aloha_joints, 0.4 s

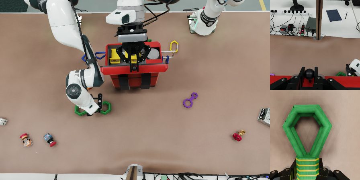R joints 44 47 -25 -93 25 135 -85, 628 -264 13, 0 0 -100, 100 6 0, 45. L joints -50 19 -3 -78 36 116 -67, 567 15 464, 61 4 -79, 6 -100 0, 23. Camera 863 31 1039, -33 -2 -94, -1 100 -2
[-0.876, 0.330, -0.045, -1.358, 0.630, 2.030, -1.162, 0.25, 0.772, 0.827, -0.441, -1.630, 0.440, 2.359, -1.481, 0.50]

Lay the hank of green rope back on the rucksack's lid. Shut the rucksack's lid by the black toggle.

[-0.885, 0.309, -0.050, -1.377, 0.633, 2.020, -1.171, 0.00, 0.773, 0.821, -0.442, -1.637, 0.439, 2.360, -1.482, 0.05]
